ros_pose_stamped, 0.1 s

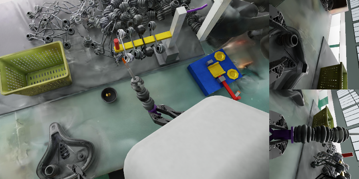R 254 -52 153, 66 67 -35, 61 -74 -27, 23. L 127 373 118, 67 62 -40, 63 -77 -14, 69. Camera 152 58 894, 27 -9 -96, -30 -95 0
right_pose: {position: {x: 0.2539, y: -0.0516, z: 0.1528}, orientation: {x: -0.795, y: -0.203, z: -0.489, w: 0.296}}
right_gripper: {position: 0.0234}
left_pose: {position: {x: 0.1268, y: 0.3734, z: 0.1181}, orientation: {x: -0.801, y: -0.244, z: -0.491, w: 0.240}}
left_gripper: {position: 0.0690}

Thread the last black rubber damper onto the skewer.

right_pose: {position: {x: 0.2539, y: -0.0516, z: 0.1528}, orientation: {x: -0.795, y: -0.204, z: -0.488, w: 0.296}}
right_gripper: {position: 0.0000}
left_pose: {position: {x: 0.1231, y: 0.3802, z: 0.1139}, orientation: {x: -0.808, y: -0.252, z: -0.482, w: 0.228}}
left_gripper: {position: 0.0704}
